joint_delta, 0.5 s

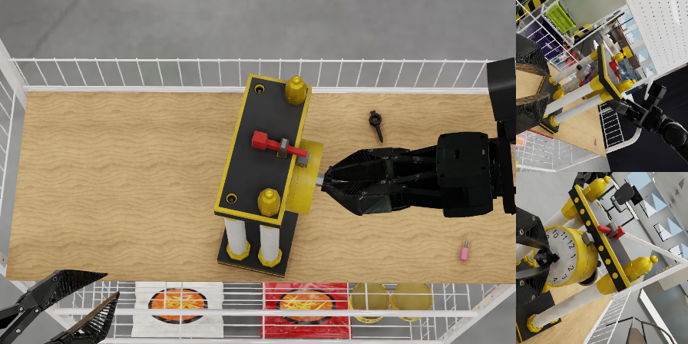R joints -65 -35 87 -55 -78 14 61, 553 -55 163, 3 95 -30, 85 -18 -49, 20. L joints -66 83 -115 -108 31 -35 6, 423 194 186, 62 -76 -20, -75 -50 -43, 21. Camera 238 30 1025, 35 0 -94, 1 -100 0

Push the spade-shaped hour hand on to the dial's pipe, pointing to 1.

R501494500494500500500480 L500500500500500500500501
